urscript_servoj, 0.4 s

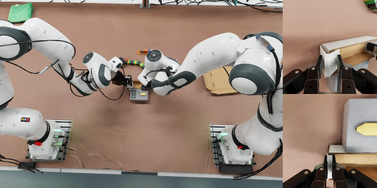R joints 46 28 9 -124 -11 151 -116, 310 -65 25, 0 -2 -100, 1 100 -2, 10. L joints 0 38 -54 -139 -52 189 10, 312 81 36, -1 -50 -87, 0 -87 50, 30. Camera -142 -15 1094, 35 1 -94, 2 -100 -1
servoj([0.8040, 0.4871, 0.1649, -2.1718, -0.1870, 2.6396, -2.0170]) # right
rq_move(227) # right
servoj([-0.0008, 0.6560, -0.9340, -2.4346, -0.9003, 3.2945, 0.1770]) # left
rq_move(167) # left

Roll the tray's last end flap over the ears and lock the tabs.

rq_move(254) # right
servoj([-0.1117, 0.5912, -0.8346, -2.4202, -0.9094, 3.2314, 0.1261]) # left
rq_move(185) # left
